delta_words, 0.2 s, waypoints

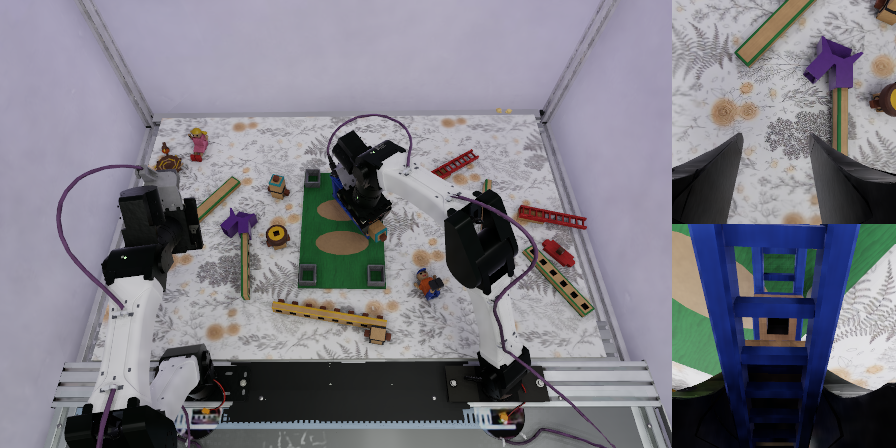R 65 872 512, -10 98 16, 82 -1 57, 32. L -326 772 440, -9 64 76, 99 1 11, 53. Camera 944, -1 86 51, 100 1 0

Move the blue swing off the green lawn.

R right 46 up 21 away 26 tipaway 3 ccw 19 tipleft 3 close 32 L right 0 tipaway 0 open 1
